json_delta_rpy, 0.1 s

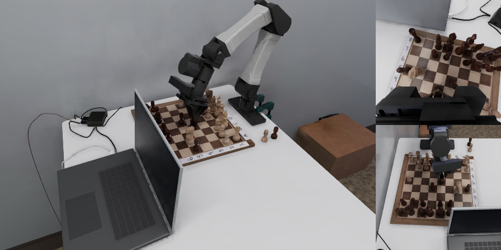R 256 21 65, 47 11 -88, 22 -97 0, 28. Camera 584 732 644, -31 -72 -62, -92 39 0

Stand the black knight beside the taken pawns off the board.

{"arm": {"grip": 0.06}}
